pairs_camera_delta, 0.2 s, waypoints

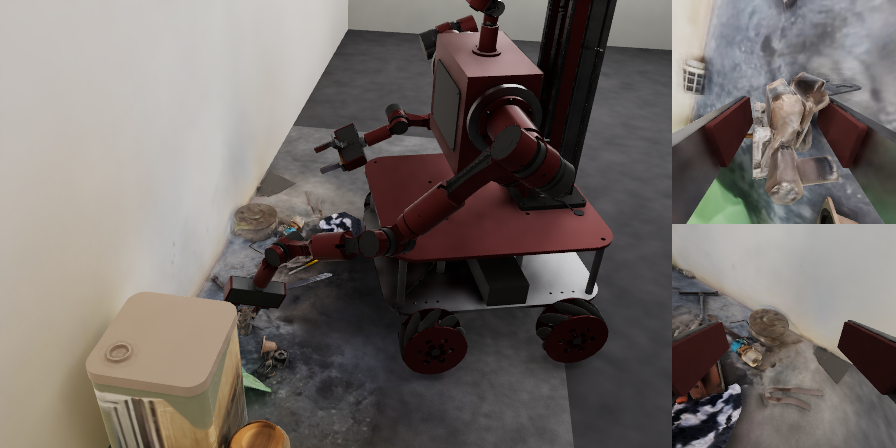R -50 -219 2266, -92 37 15, -22 -77 60, 92. L -268 257 1936, -38 61 70, 92 15 36, 55. Camera 1355, 0 -83 -56

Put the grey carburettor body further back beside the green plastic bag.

R: position x=+0 y=+0 z=+0 rotation rx=+0.0 ry=-0.1 rz=+0.1 | L: position x=+0 y=+0 z=+0 rotation rx=+0.1 ry=-0.2 rz=-0.5 grip=-41
